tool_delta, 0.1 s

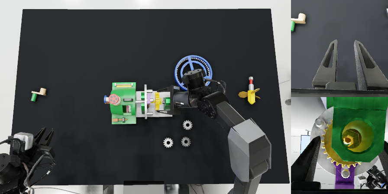R 53 752 87, -76 65 3, 1 6 -100, 72. L -337 663 -28, 12 61 78, 99 0 -15, 21. Camera 853, 0 99 14, 100 0 0

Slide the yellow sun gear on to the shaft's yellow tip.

R498500503500500500458 L500500500500500500500
